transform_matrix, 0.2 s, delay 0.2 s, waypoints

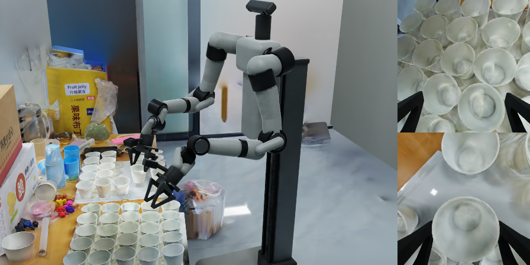R 524 -64 87, 36 24 -90, 56 -83 0, 67. L 565 293 123, 75 17 -64, 2 -97 -24, 87. Base. Camera 863 1555 832, -32 -88 -34, -94 34 0
right matrix: 0.746 0.564 0.355 0.524 0.510 -0.826 0.240 -0.064 0.429 0.002 -0.903 0.087; gripper: 0.067
left matrix: 0.665 0.017 0.747 0.565 -0.168 -0.971 0.171 0.293 0.728 -0.240 -0.642 0.123; gripper: 0.087
base: 0.000 0.000 0.000

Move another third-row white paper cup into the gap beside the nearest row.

right matrix: 0.747 0.564 0.351 0.519 0.513 -0.826 0.236 -0.062 0.423 0.004 -0.906 0.076; gripper: 0.065
left matrix: 0.667 0.015 0.745 0.566 -0.168 -0.971 0.170 0.293 0.725 -0.239 -0.646 0.122
base: 0.000 0.000 0.001
